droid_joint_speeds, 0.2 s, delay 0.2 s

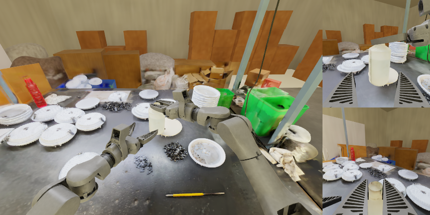R joints -62 -15 -14 -121 14 -45 26, 476 59 232, 67 71 -21, 73 -69 -1, 40. L joints 101 33 3 -137 -27 21 1, 376 108 151, 89 -41 -21, -42 -91 1, 119. Base. Camera -119 25 586, 84 0 -54, 0 -100 -1

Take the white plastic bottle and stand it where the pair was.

[0.04, 0.01, -0.05, 0.01, -0.01, 0.00, 0.01, 1.00, 0.00, 0.00, 0.00, 0.00, 0.00, 0.00, 0.00, 0.00, 0.000, 0.000, 0.00]
